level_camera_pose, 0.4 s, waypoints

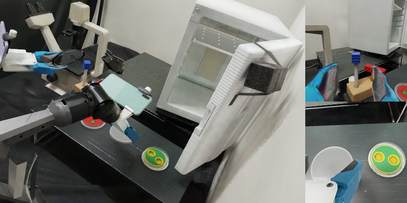R 69 562 612, 38 74 56, 83 -1 -55, 91. L -202 480 814, 88 -3 47, 47 1 -88, 45. Camera 775, 17 56 81, 96 -29 0
R517640403538574556583499445091 L449620453588497547547501412045

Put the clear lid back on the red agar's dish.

R500640417521580556594499466087
